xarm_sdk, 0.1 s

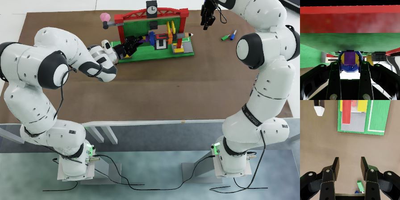R 634 -299 166, -21 8 -97, 97 17 -20, 42. L 537 62 166, 57 -82 -3, 1 -3 100, 34. Camera -249 16 1089, 42 0 -91, -2 -100 -1
right.set_servo_cartesian([634.0, -298.6, 166.0, -168.5, -6.8, 98.7])
right.set_gripper_position(411)
left.set_servo_cartesian([537.0, 61.9, 165.9, 91.7, -0.7, 34.9])
left.set_gripper_position(328)

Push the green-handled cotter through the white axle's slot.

right.set_servo_cartesian([643.3, -372.4, 116.4, -176.0, 4.9, 109.7])
right.set_gripper_position(415)
left.set_servo_cartesian([537.0, 60.9, 163.9, 91.7, -0.7, 34.9])
left.set_gripper_position(0)
